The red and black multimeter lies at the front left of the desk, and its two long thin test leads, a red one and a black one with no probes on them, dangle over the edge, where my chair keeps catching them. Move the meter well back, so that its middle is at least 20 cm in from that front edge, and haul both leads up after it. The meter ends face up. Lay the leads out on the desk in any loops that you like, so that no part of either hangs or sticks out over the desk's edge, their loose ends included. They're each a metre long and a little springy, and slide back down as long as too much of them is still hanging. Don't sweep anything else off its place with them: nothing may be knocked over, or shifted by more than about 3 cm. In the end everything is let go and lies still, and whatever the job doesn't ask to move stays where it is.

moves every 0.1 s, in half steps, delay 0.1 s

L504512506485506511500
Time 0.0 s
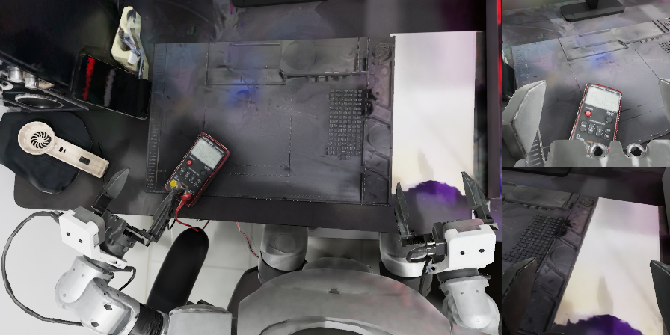C577 R539648257486525596599498515084e549624170 L438635259544527586590491457084e446642195

L511522511469512524500
L514530514459518533500
L516532515456518534500e430442502
L514532514456516534500e428434512
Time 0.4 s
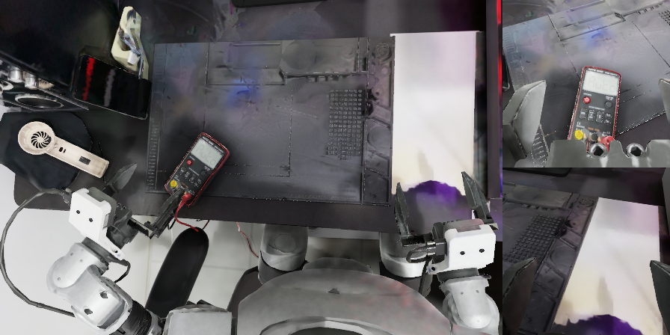C577 R539648257486525596599498515084e549624170 L439639261545548575587495451084e439637196

L520532515457518532500
L520532515457516530500
L516530515457516532500
L508520507472508521500
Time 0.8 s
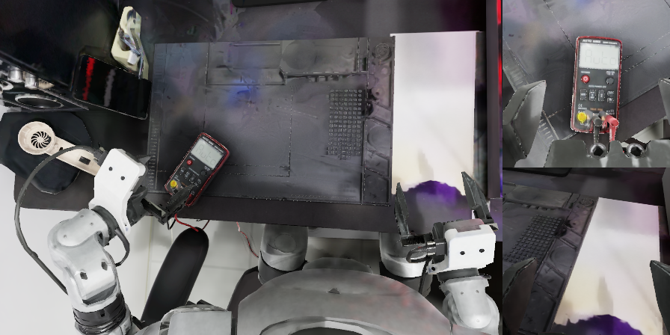C577 R539648257486525596599498515084e549624170 L442645263539575553581498442084e428626201

L500512500486502507500
L496504498
L496496505
L498494506
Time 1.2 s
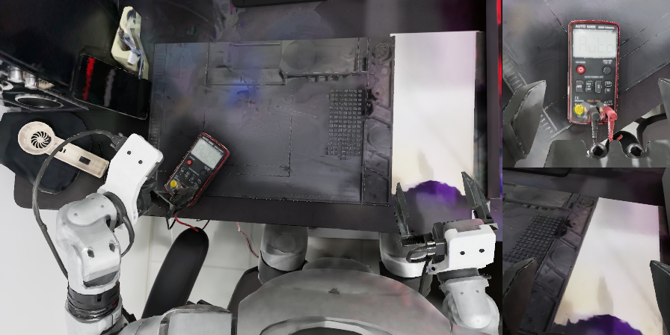C577 R539648257486525596599498515084e549624170 L442648263536583543580497440084e425622205

L498494506
L498494506
L498494506
L497496503
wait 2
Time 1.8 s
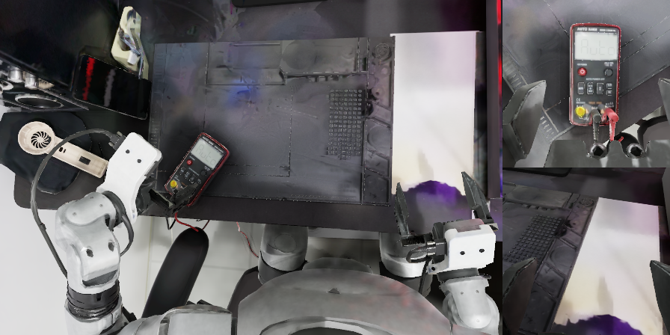C577 R539648257486525596599498515084e549624170 L442647263536582545580497440084e425622205

hold
hold
L500544504496502505500
L499590508494504509500
L503610510493504508500
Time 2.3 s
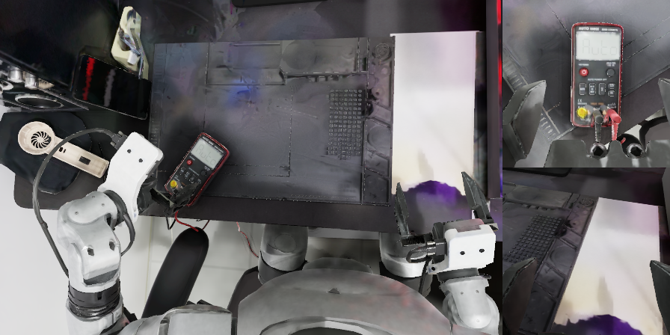C577 R539648257486525596599498515084e549624170 L442650264535583544580498440084e426623205

L505604509495506507500
L509586510496504505500
L511576511
L510546508
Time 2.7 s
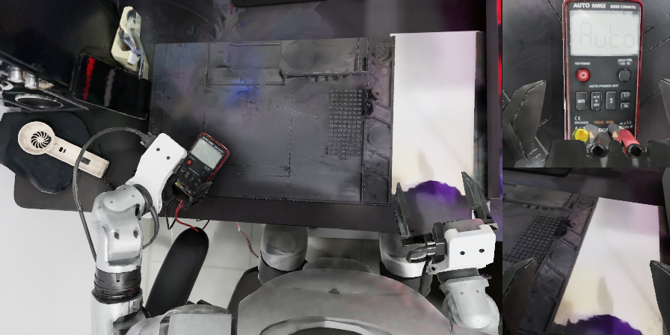C577 R539648257486525596599498515084e549624170 L443667266533585541579498439084e429628205

L506524502
L504506500
L504502500
L506502500
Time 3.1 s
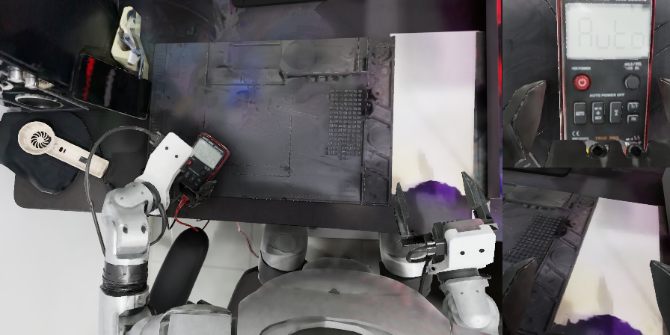C577 R539648257486525596599498515084e549624170 L443671266533585540579499439084e430630205

L506502500
L504500500
hold
hold
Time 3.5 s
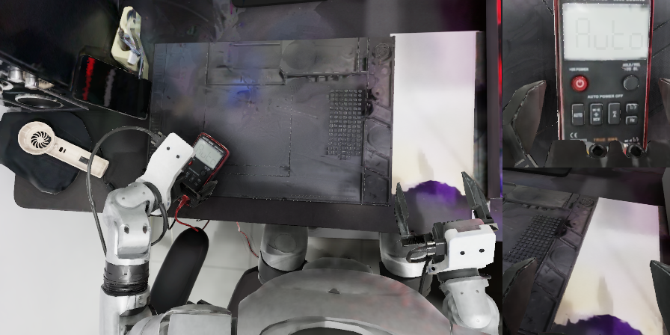C577 R539648257486525596599498515084e549624170 L443671266533585540579499438084e430630205

hold
L500500500502500501460
L500500500500500500460
L499500502500500500460
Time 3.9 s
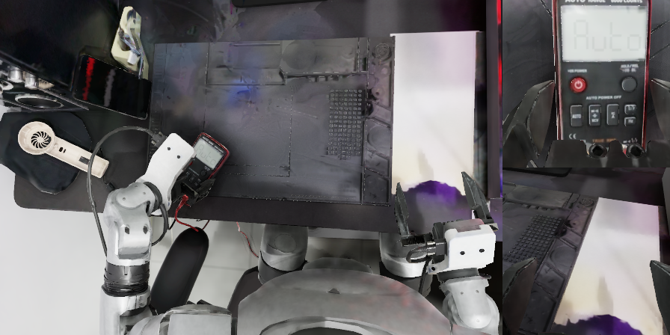C577 R539648257486525596599498515084e549624170 L444671266533585541579499438068e430631205

L500500500500500500460
L500500500500500500460
L498500499500500500460
L500500500
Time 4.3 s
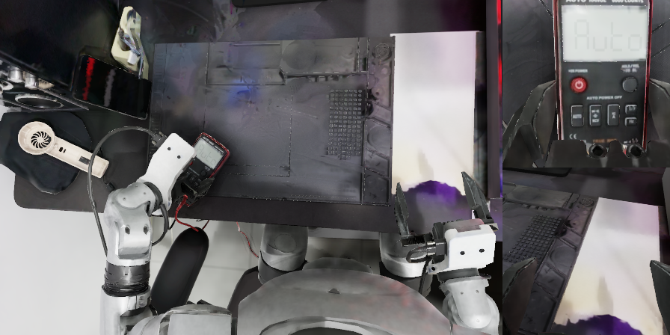C577 R539648257486525596599498515084e549624170 L444671266533585541579499438065e430630205

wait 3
L497460503
L491422505
L482390512512496498490
L478388517522492494490
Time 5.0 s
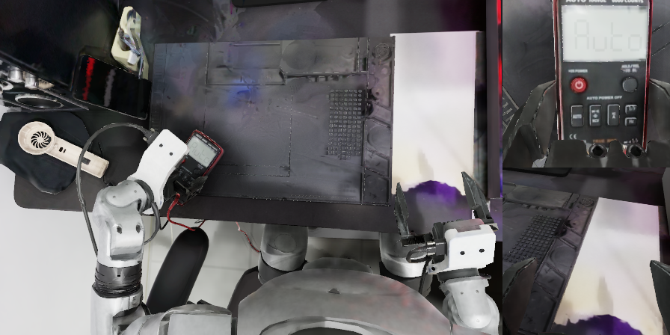C577 R539648257486525596599498515084e549624170 L442664267531586541579501438065e428628206

L462388525539484488490
L448384533555480486490
L439382533565478483490
L434376536569476485490
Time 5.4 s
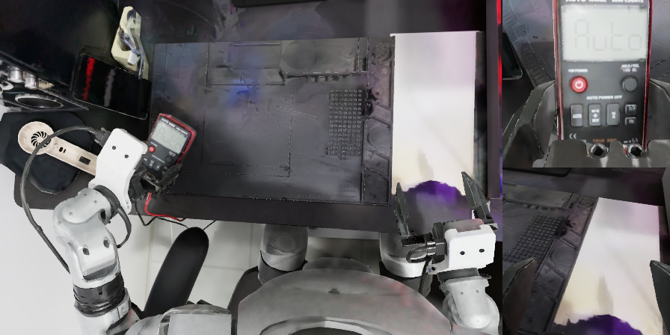C577 R539648257486525596599498515084e549624170 L435646271532571562585508447065e428627205

L440370532569476485490
L447366528567476484490
L457354521563480489490
L463340517559484492490
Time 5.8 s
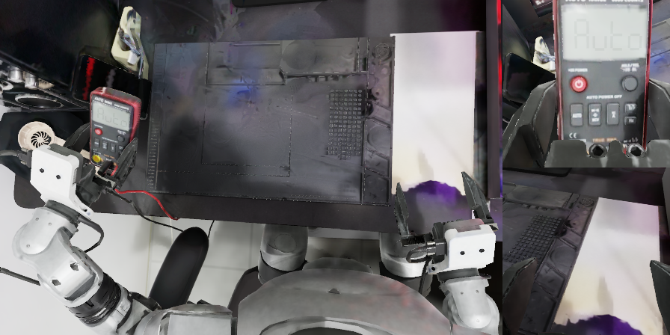C577 R539648257486525596599498515084e549624170 L426624278527537589592517465065e430631208

L476334512554488494490
L484332507550490494490
L491334505548490494490
L494340504546490493490
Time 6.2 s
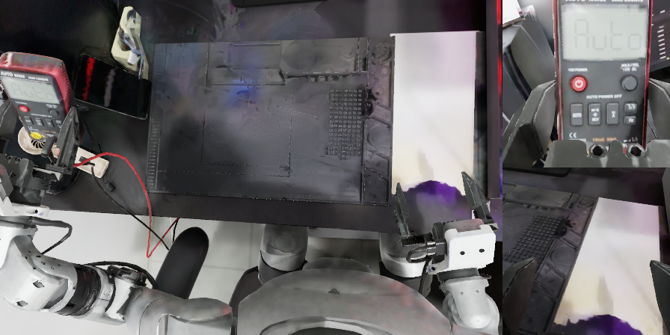C577 R539648257486525596599498515084e549624170 L421593280520503598595524480065e427626218

L495340507544492492490
L498348510542492493490
L498348514541492495490
L501350518540492497490
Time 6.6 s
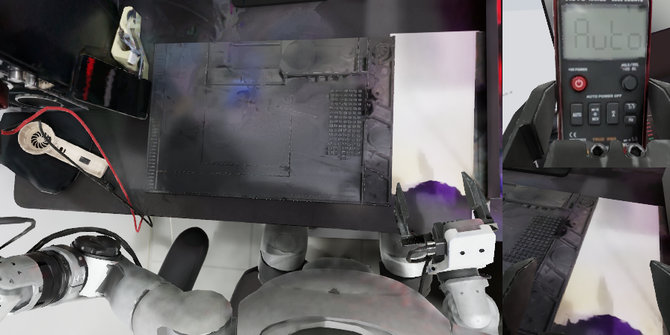C577 R539648257486525596599498515084e549624170 L420563280513472595597524494065e425614229

L501342518541490499490
L502340516543490500490
L504350528539490499490
L510352534539490499490
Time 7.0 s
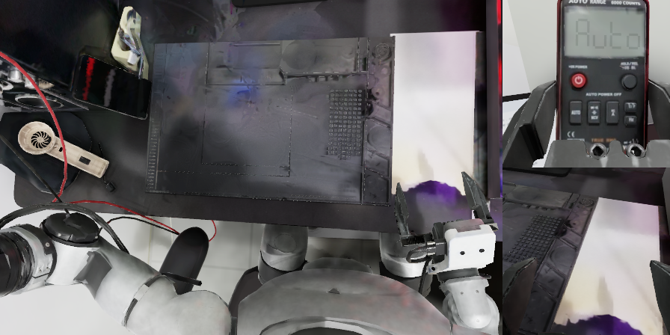C577 R539648257486525596599498515084e549624170 L419531279506442582597521508065e427598237

L550374548530498499490
L586404570519508501490
L632452588505520504490
L650478583498524504490
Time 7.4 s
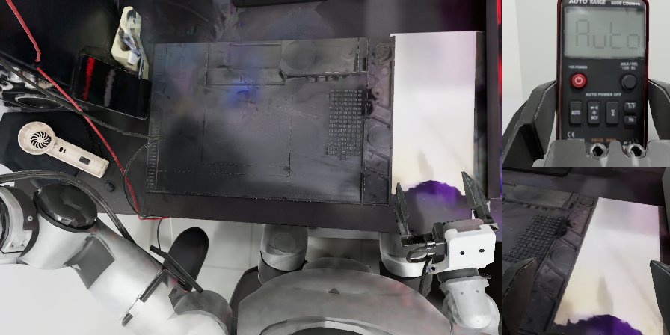C577 R539648257486525596599498515084e549624170 L428508285507426567598516508065e435585244

L662496568498528506490
L669496551500532504490
L671500535498536506490
L673506525496538505490
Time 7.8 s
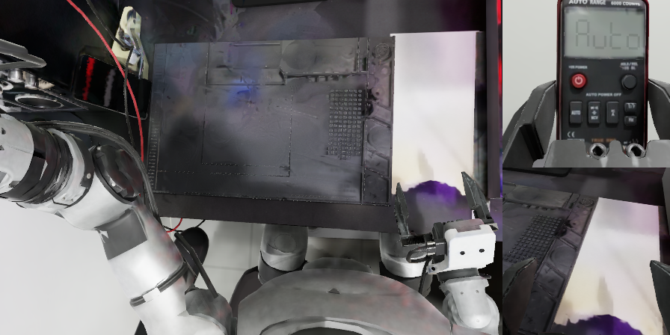C577 R539648257486525596599498515084e549624170 L456508299520428567598517489065e448584254

L676514509493542508490
L674520497490544509490
L675534489487548510490
L673544484485548509490
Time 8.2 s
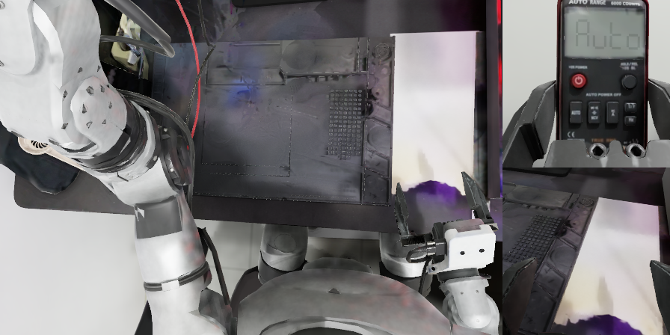C577 R539648257486525596599498515084e549624170 L485513303538434564591517463065e460586259

L665560481487546512490
L658572484486542514490
L646588486484536517490
L642596486485532522490
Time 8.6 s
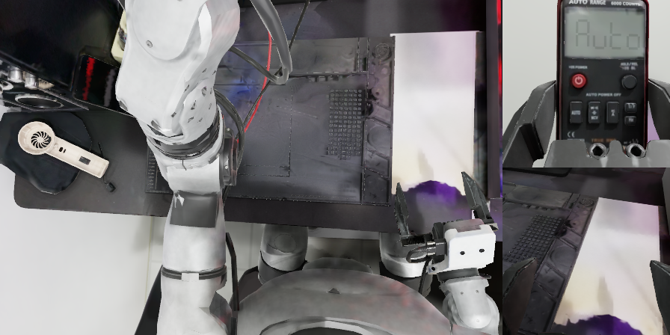C577 R539648257486525596599498515084e549624170 L512527303558444559577515439065e471592261

L630604488487530523490
L626610487486530524490
L619612488488528523490
L619612488488528523490
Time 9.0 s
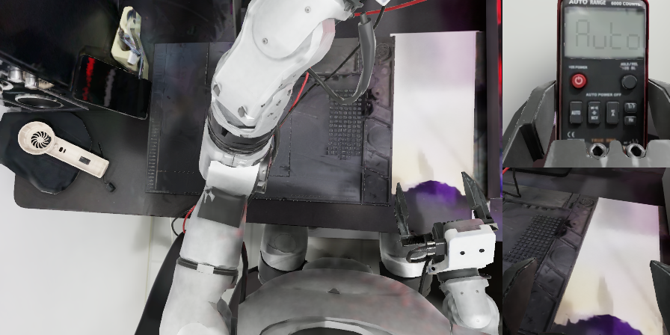C577 R539648257486525596599498515084e549624170 L533548304574460554563514424065e478601261

L580568489496518516490
L543522485503510508490
L515490484508504501490
L512486481508504501490
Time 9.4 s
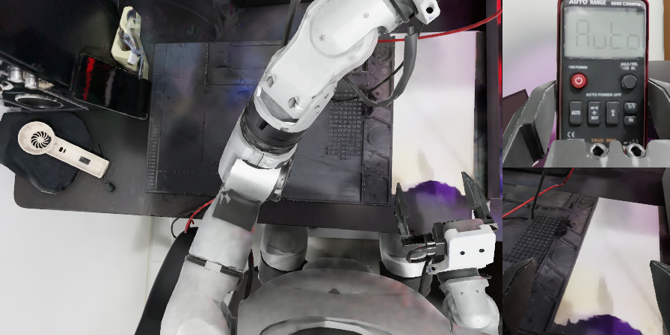C577 R539648257486525596599498515084e549624170 L544561304581470550555513418065e481605260

L511486483506504500490
L511486483506504500490
L508486486506502500490
L506490490
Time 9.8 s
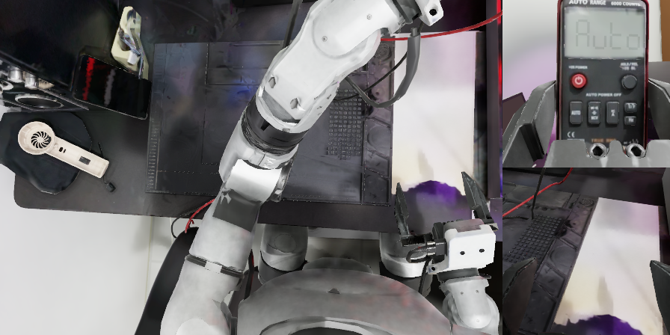C577 R539648257486525596599498515084e549624170 L545561303582469548554515417065e482605260

L505494493
L502496496
hold
hold
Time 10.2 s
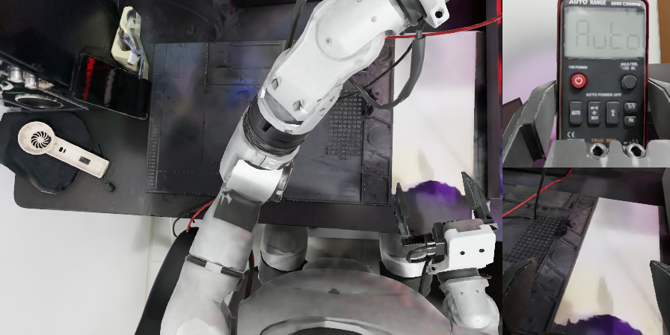C577 R539648257486525596599498515084e549624170 L545560302582469547554516417065e482605260

hold
L459534511496486505490
L420568521490472509490
L394592526488462513490
L393596525486462514490
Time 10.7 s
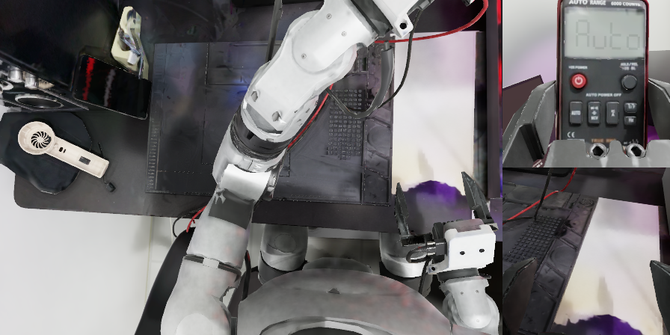C577 R539648257486525596599498515084e549624170 L536567305577472557562515423065e477611259

L391590523488462514490
L388592526486460514490
L385592527486460514490
L384594526486460514490
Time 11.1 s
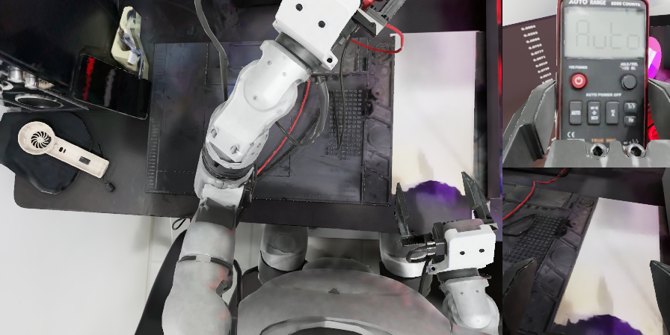C577 R539648257486525596599498515084e549624170 L517584310564484575577515438065e467623256

L379594522484456513490
L378594518485454511490
L376590512481450510490
L373590509478444511490
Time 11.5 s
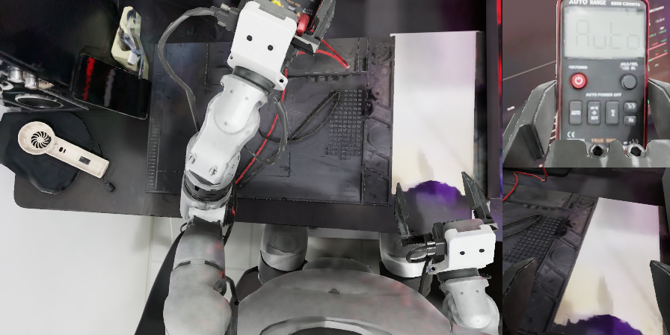C577 R539648257486525596599498515084e549624170 L497602313544497590589516457065e459633249

L371592504475442509490
L368596500474442511490
L367596498474442511490
L369598494474442511490
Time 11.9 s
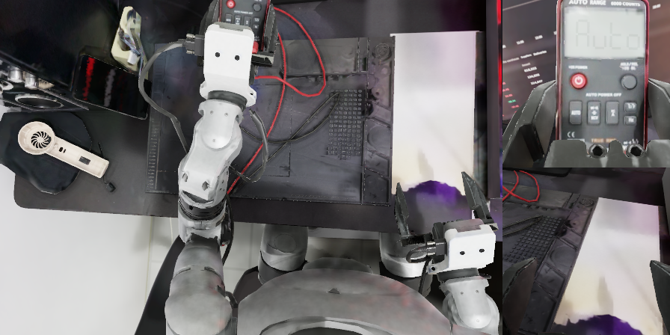C577 R539648257486525596599498515084e549624170 L476618314512512599597517486065e456639241

L371602493472438510490
L376610493470436509490
L400606492464438494490
L416600490461440478490
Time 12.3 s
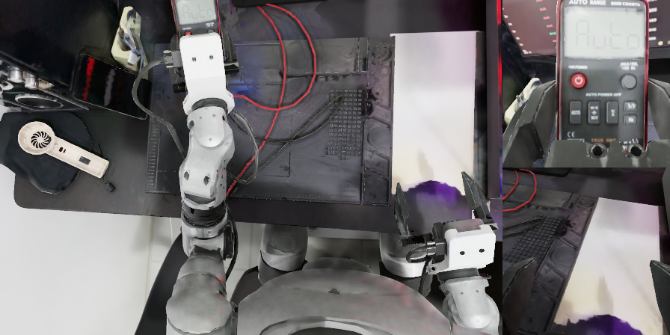C577 R539648257486525596599498515084e549624170 L456634313477526594596522518065e457642237

L436598487460442466490
L440600484458440466490
L455602484458442466490
L464602481458444466490
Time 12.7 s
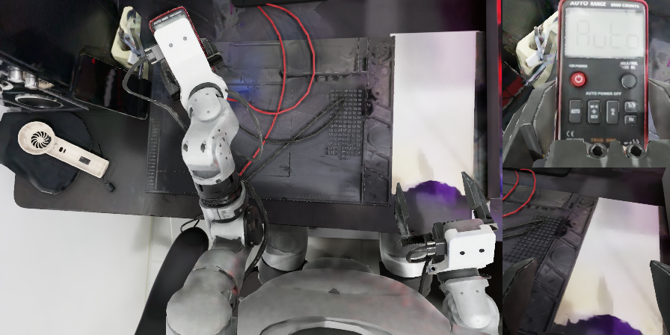C577 R539648257486525596599498515084e549624170 L445647313455550573587509548065e467640242

L481598484463450463490
L491596485468456461490
L501596487473460461490
L507594488475460462490
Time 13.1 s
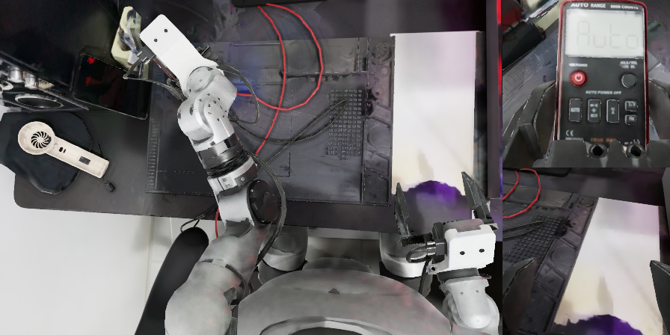C577 R539648257486525596599498515084e549624170 L441662311450574546569502572064e473633249

L512562492482476475490
L505534493489490489490
L505518493493502497490
L504516491494506500490
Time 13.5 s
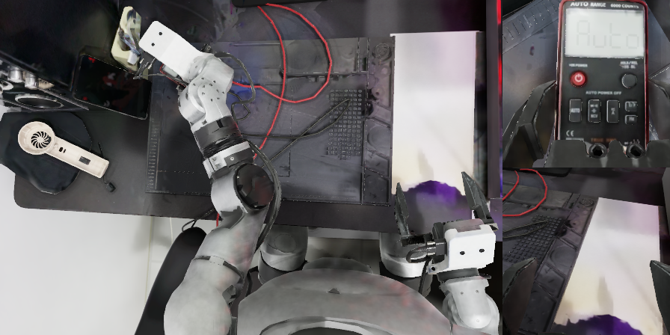C577 R539648257486525596599498515084e549624170 L442669311455582534557498582064e473629253

L504516491494506500490
L504514491493506501490
L506512491493504501490
L503510493493504501490
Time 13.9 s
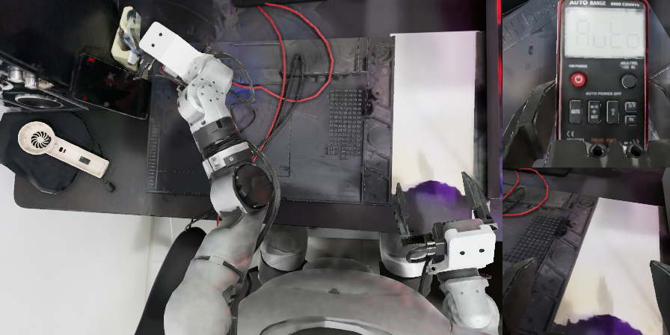C577 R539648257486525596599498515084e549624170 L442670311455583534558498582064e472629253

L503508493
L502506494
L502504496
L502504496
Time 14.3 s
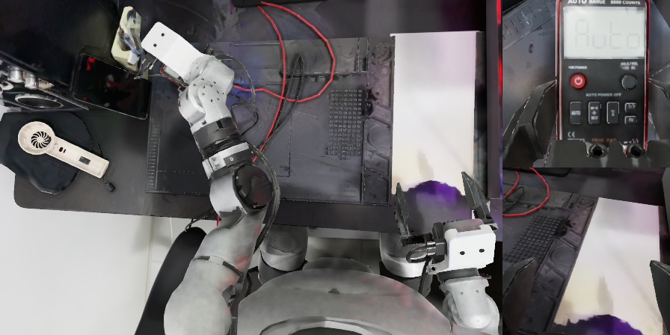C577 R539648257486525596599498515084e549624170 L442670310455583533559499581064e472629253

L502504496
L501504498
hold
hold
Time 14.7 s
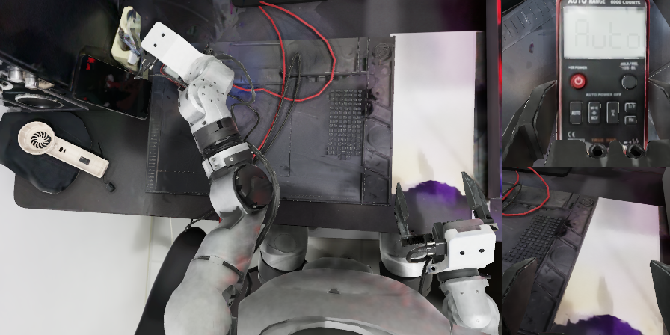C577 R539648257486525596599498515084e549624170 L442670310455583533559500581064e472629253

hold
hold
hold
hold
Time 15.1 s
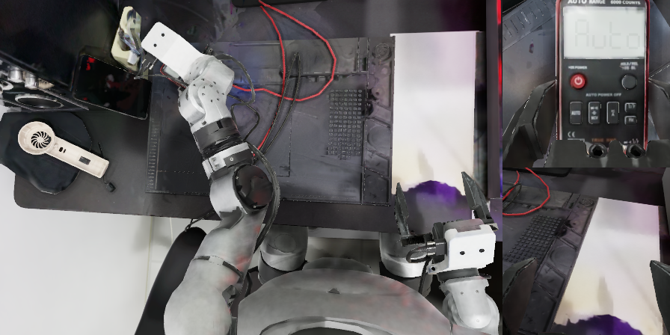C577 R539648257486525596599498515084e549624170 L442670310455583533559500581064e472629253

hold
hold
hold
hold
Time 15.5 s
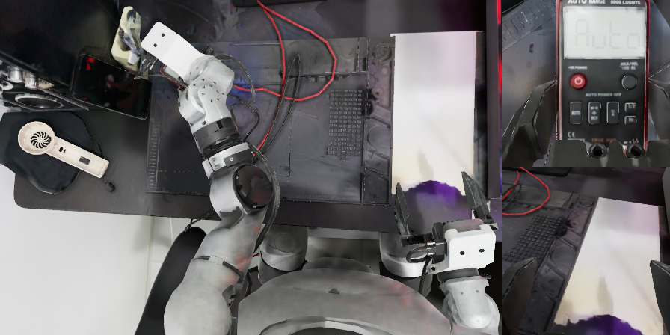C577 R539648257486525596599498515084e549624170 L442670310455583533559500581064e472629253

hold
hold
hold
hold
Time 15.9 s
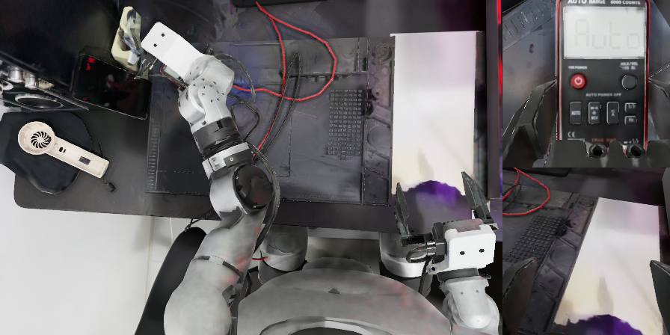C577 R539648257486525596599498515084e549624170 L442670310455583533559500581064e472629253

hold
hold
hold
hold
